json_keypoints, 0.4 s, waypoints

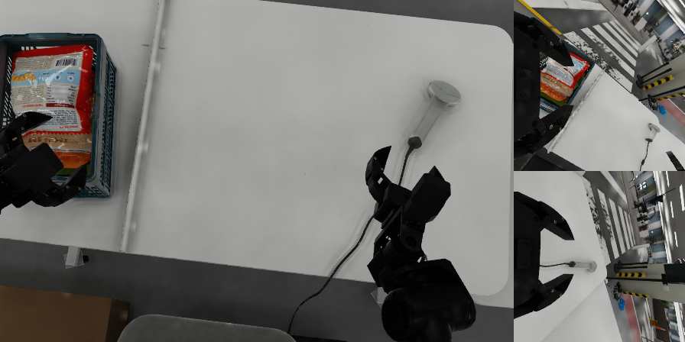R 491 -291 163, 82 -20 -54, -32 -94 -14, 86. L 451 312 244, 66 -24 -71, -68 -60 -43, 94. Camera 154 -35 1293, 25 2 -97, 8 -100 0
{"right": {"points": [392.8, -267.0, 227.7, 507.7, -240.8, 169.8, 473.8, -340.8, 155.4]}, "left": {"points": [371.1, 341.0, 328.4, 412.4, 278.1, 219.0, 489.3, 346.0, 268.1]}}

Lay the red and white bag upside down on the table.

{"right": {"points": [467.1, -284.8, 214.1, 568.8, -273.1, 133.7, 525.6, -364.1, 129.0]}, "left": {"points": [425.2, 384.8, 326.0, 420.8, 362.2, 195.2, 523.3, 388.9, 236.6]}}
